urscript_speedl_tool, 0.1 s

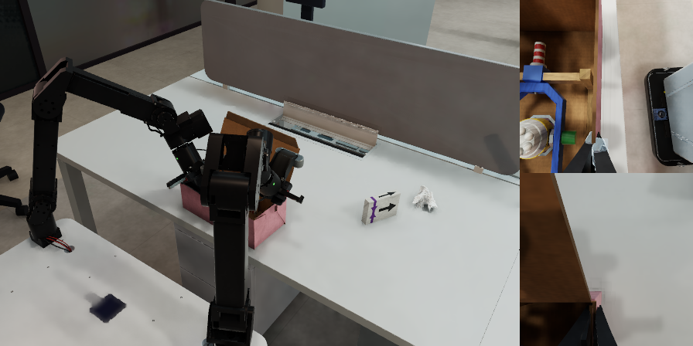R 56 737 939, 38 80 46, 77 0 -64, 5. L -130 740 951, 45 81 -38, -64 1 -77, 2. Camera 833, 0 57 82, 100 0 0

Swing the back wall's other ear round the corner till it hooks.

speedl(in_tool([-0.043, -0.026, -0.002, 0.14, -0.13, -0.06]), a=5) # right
rq_move(162) # right
speedl(in_tool([-0.025, 0.009, 0.013, -0.07, -0.06, -0.03]), a=5) # left
rq_move(204) # left
